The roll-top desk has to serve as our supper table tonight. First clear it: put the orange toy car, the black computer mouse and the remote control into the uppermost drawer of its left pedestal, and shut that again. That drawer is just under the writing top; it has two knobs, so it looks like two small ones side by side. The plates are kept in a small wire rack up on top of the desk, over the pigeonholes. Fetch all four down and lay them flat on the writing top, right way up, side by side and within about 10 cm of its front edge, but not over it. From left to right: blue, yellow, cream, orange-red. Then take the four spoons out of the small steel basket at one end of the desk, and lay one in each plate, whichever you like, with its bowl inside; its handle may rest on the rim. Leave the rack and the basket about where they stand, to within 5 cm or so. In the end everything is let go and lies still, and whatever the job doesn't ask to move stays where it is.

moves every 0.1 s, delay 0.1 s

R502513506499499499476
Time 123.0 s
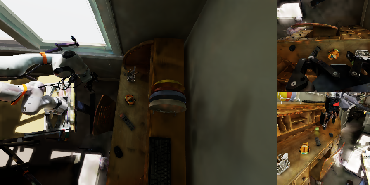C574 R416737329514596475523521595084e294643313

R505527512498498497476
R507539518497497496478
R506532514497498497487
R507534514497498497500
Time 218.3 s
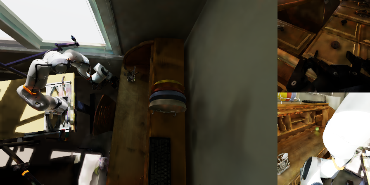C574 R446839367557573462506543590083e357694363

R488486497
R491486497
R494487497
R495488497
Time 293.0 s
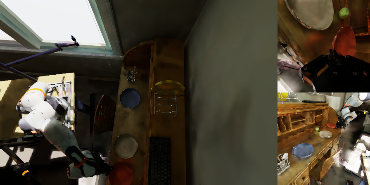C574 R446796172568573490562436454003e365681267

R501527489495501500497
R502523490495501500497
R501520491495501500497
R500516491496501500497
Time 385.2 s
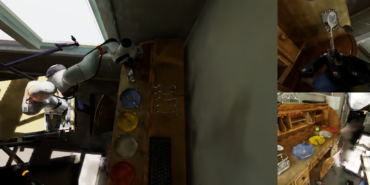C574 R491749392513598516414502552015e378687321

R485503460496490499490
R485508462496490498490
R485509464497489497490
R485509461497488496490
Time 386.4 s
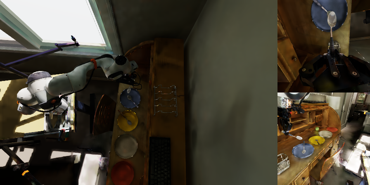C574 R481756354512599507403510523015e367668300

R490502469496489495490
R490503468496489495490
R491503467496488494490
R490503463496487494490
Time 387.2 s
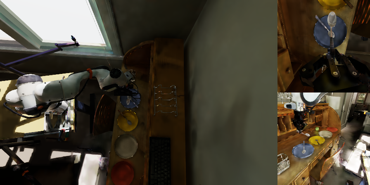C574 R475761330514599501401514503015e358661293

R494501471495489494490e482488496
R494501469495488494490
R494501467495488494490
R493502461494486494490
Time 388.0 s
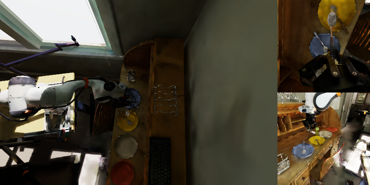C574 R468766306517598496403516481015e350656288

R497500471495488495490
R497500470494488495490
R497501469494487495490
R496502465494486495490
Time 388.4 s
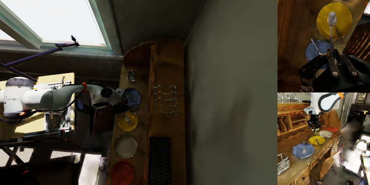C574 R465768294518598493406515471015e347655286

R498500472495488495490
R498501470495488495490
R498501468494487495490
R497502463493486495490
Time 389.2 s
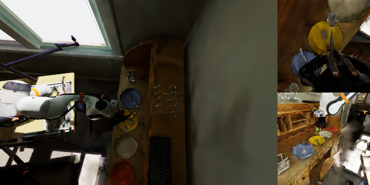C574 R459773271521597487414512451015e343654281

R500500471494488496490
R500501470494487496490
R500502469494486496490
R499503465494485496490
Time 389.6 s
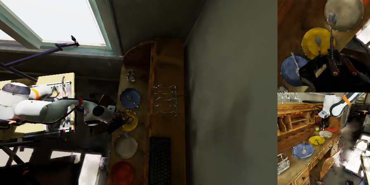C574 R455775259522596483419509442015e341654279

R501502472495488495490
R502503472495488495490
R503504471495487496490
R502506467495485496490
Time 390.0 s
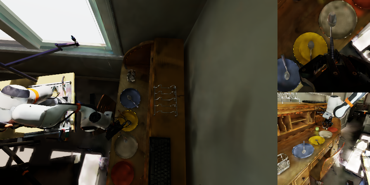C574 R452776247524595480425505434015e339655276

R505505474496487496490
R506510473496487496490
R506513472496487496490
R506516469496486496490
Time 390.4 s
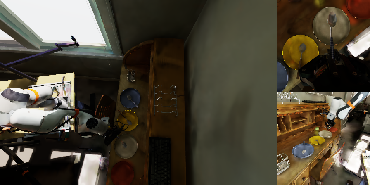C574 R448778235526594477432501427015e338656273

R508513476497488495490
R512523482498489495490
R515532489499491495490
R517539492499491496490
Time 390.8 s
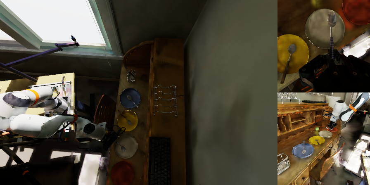C574 R445784226528593475438497421015e339659268

R520534496500494495490
R522532501501496495490
R524528505502497495490
R524525507501498495490e522521491
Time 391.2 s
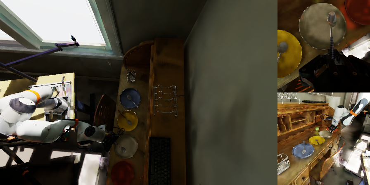C574 R444795223528593475442496419015e343663263

R524522508501498495490e521519493
R523519508501498495490
R522516509501498495490
R521514508502499495490
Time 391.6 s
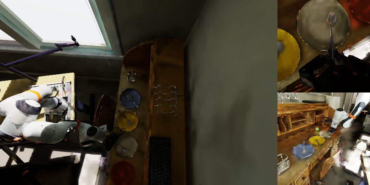C574 R444801223528593475442496419015e346667262

R520513508502499495490
R520512508502499495490
R520512508501498495490
R520510509501498495490
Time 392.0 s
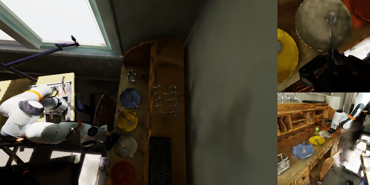C574 R445803223528593475442496419015e348668262

R520508509502498495490
R520505510502498495490
R519504509502498495490
R519503509502498495490
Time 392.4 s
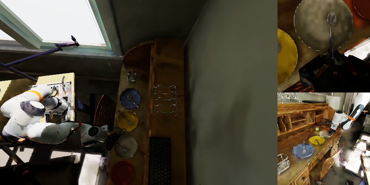C574 R445805223528593475442496419015e349670261

R519503509502498495490
R516503508502499496490
R511503506501499497490
R507501504
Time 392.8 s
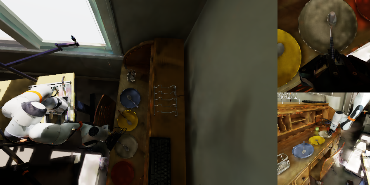C574 R449806225532592477443499418015e350671260

R503500502
hold
R499498500
R498498500
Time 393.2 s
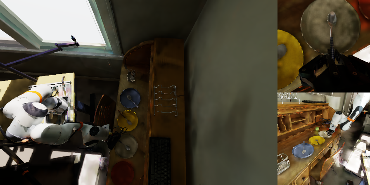C574 R450805225533591477443500418015e351672260

R498498500
R498498500
R498498500
R498498500
R498498500
R498498500
R498498500
R498499500
R498499500
R497499500
R497500501
R497500501
R497500501
R498500500
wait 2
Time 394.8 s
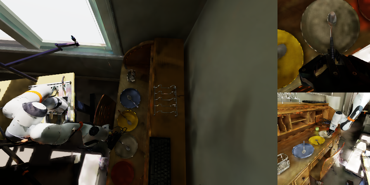C574 R450805225533592477443500418015e350671260

hold
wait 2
R500500500500500500536
R500500501500500500536
R500500500500500500536
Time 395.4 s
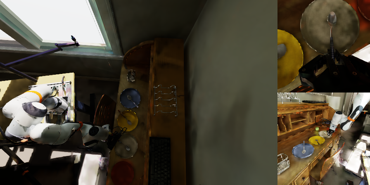C574 R449805225533592477443500418023e350671260

R500500500500500500527
R497479502500500500518
R495457504500500500510
R493441514500500502500
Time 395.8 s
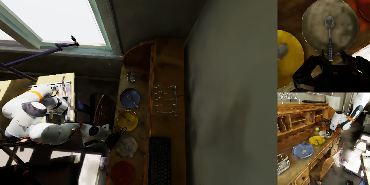C574 R450802226534591478443501418050e348669262

R490433524500500504500
R490449537500499506500
R491467546501499507500
R493484549502499507500
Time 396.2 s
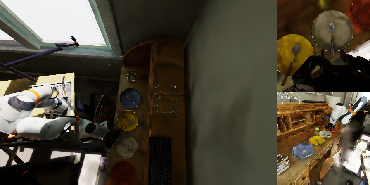C574 R451784235533592478443500418050e341660268

R495494536502499505500
R498496534502499505500
R501497535502500505500
R504495542502500505500
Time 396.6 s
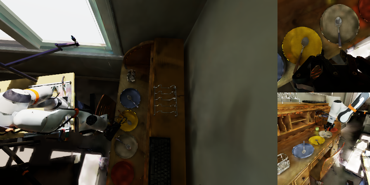C574 R450783246529594480444499417050e340656274

R504495535502500504500
R504493537502501504500
R504493538502502505500
R505493543502502505500
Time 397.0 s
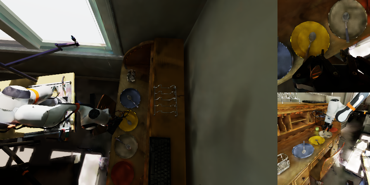C574 R451781258525595482445499416050e341655277

R505493535502502504500
R507492536502502504500
R507492538502502504500
R509492543502502504500
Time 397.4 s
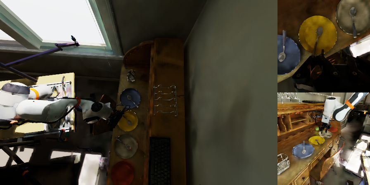C574 R451780270522596483445498416050e342654281

R509492535502502503500
R511491536502502504500
R511491538503502504500
R513491544503501504500
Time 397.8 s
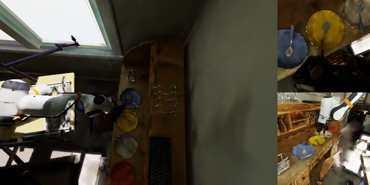C574 R452779281518597484445496416050e343653284

R512492537503501503500
R512493539504501504500
R513493540504502504500
R514493546505502505500
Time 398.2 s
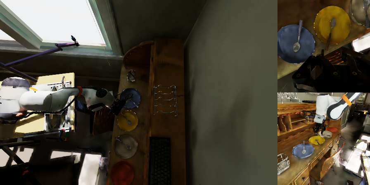C574 R453777292516598484446495416050e344653286

R514496539504502504500
R514497542505501505500
R514497544505501505500
R515497549506502505500
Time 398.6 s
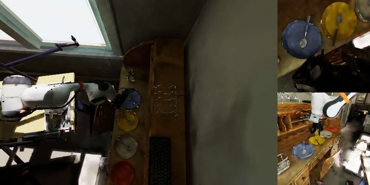C574 R455775303513598485446494416050e346654289

R514498541506502505500
R514497543506502505500
R514497545506501505500
R515497551506501506500
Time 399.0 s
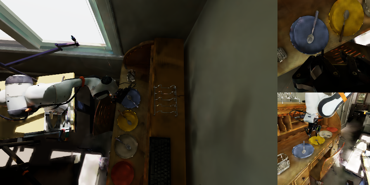C574 R456773314510599487447494416050e350656290

R513498543506501505500
R513498545506502506500
R514498546506502506500
R514498552506502506500
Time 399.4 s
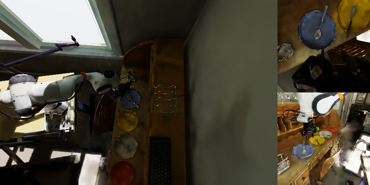C574 R458771326507599488447494415050e354658292

R513499544506501506500
R512499545506501506500
R512499547506501506500
R513498552506502507500
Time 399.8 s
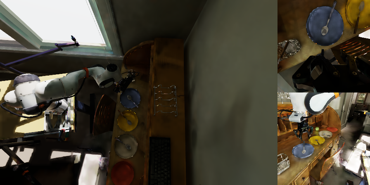C574 R460770337504599490448494415050e359661294

R511499544506502506500
R512500546506502507500
R512500547506501507500
R513500552506501507500
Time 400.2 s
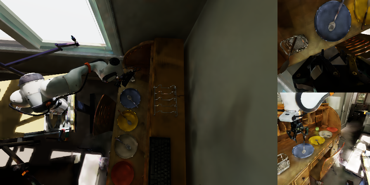C574 R461768349501600492448494415050e364665297

R511501544505501507500
R511502545505502507500
R511502546505502507500
R512501551505502508500
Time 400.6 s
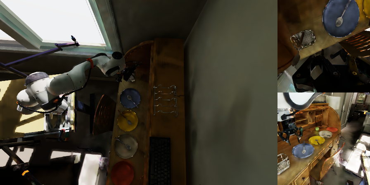C574 R463766361498600495448494415050e369670302

R511503543505501507500
R511503545505501507500
R511503546505501507500
R511503549505501508500
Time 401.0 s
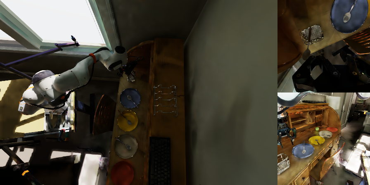C574 R465764373494600497449494414050e373676308

R510504543504501507500
R509505540504502507500
R508506535504502506500
R508506531504502506500
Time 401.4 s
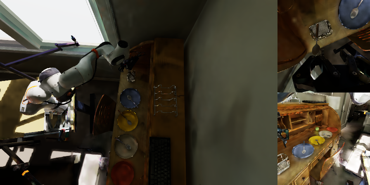C574 R466763383491600499449494414050e377682315

R507507528504501506500
R505507525503501506500
R504508522503501505500
R504508520503501505500
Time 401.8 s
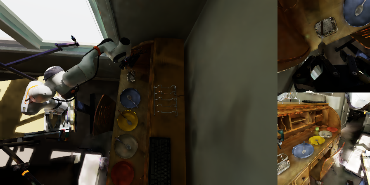C574 R468762389489599500449494414050e379687320

R503507518503500504500
R503507517502500504500
R502507517502500504500
R501508515502500504500
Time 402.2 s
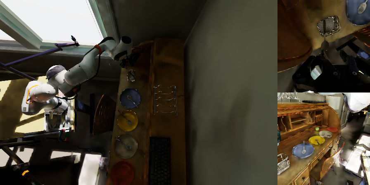C574 R468762392488599501448494415050e380691324

R501509512502499504500
R501509509502499503500
R501509507502499503500
R500509506502499503500
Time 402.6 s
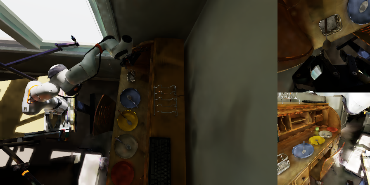C574 R469762394488599501447495415050e380693326

R499509506502499503500
R500507506501499502500
R502503504
R503499502
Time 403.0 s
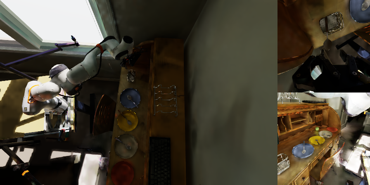C574 R468765395485599502448494415050e380695328

R503497500
R502497498
R501498498
hold
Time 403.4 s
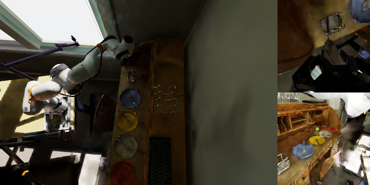C574 R469764395485599502448494415050e380696329

hold
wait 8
R500515500
R501526500
R503531501
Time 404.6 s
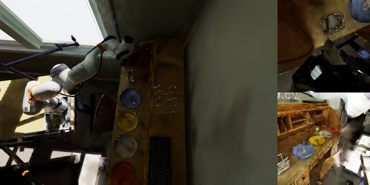C574 R468766395484599502449493414050e381697329

R504532502
R504528502
R503522502
R503518501
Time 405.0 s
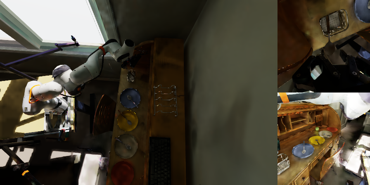C574 R467775395483598502449493414050e382699328

R503514501
R504512500
R504511501
R504511501
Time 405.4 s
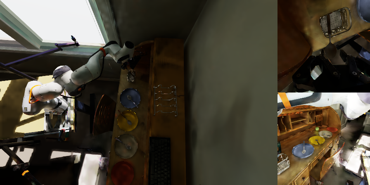C574 R467779395483598502450493414050e382699327

R504511501
R504510501500501497500
R505507501500502497500
R506504500500502497500
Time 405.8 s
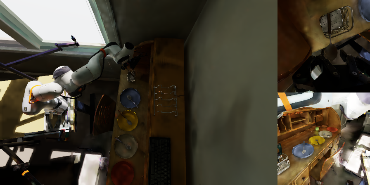C574 R466782396482598502450493414050e382700326

R506502501500502497500
R506501501500502497500
R506501501500502497500
R504501501
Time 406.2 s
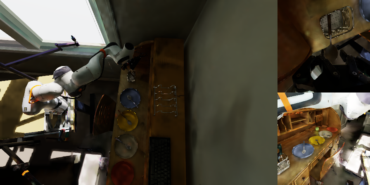C574 R467782396484599503449494414050e382700326

R502501500
R501500500
hold
R499498501
